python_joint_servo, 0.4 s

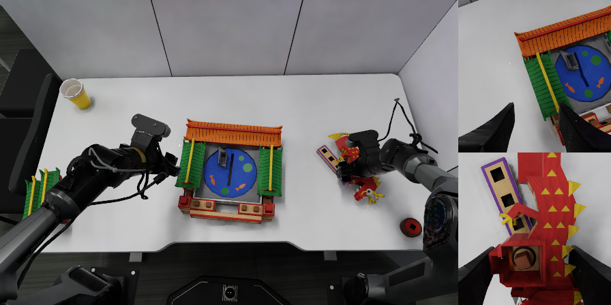R joints -9 100 -48 11 30 -32, 318 -341 54, 22 8 -97, 23 -97 -3, 78. L joints -27 73 -50 1 38 -2, 292 167 201, 45 -22 -86, -41 -91 2, 48. Camera 2 -5 852, 42 2 -91, 1 -100 -2
right.servo_j([-0.153, 1.750, -0.831, 0.189, 0.532, -0.567])
right.gripper.move(0.078)
left.servo_j([-0.466, 1.280, -0.869, 0.014, 0.672, -0.036])
left.gripper.move(0.048)

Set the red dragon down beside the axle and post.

right.servo_j([-0.102, 1.718, -0.795, 0.048, 0.469, -0.118])
right.gripper.move(0.038)
left.servo_j([-0.466, 1.275, -0.865, 0.022, 0.641, -0.021])
left.gripper.move(0.049)
